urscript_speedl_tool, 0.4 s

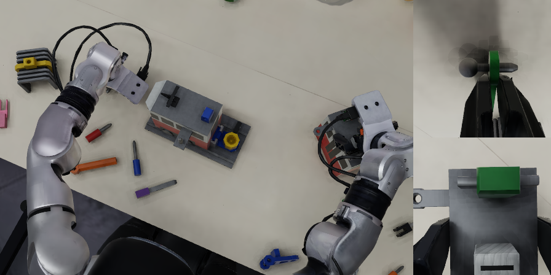R 279 834 226, -17 87 46, 94 0 34, 68. L -221 926 363, -20 97 11, -48 0 -88, 6. Camera 946, 0 97 25, 100 0 0

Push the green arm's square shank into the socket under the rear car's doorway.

speedl(in_tool([0.041, 0.001, -0.091, 0.04, 0.30, -0.21]), a=5) # right
rq_move(171) # right
speedl(in_tool([-0.005, 0.007, -0.090, 0.03, 0.40, -0.19]), a=5) # left
rq_move(255) # left
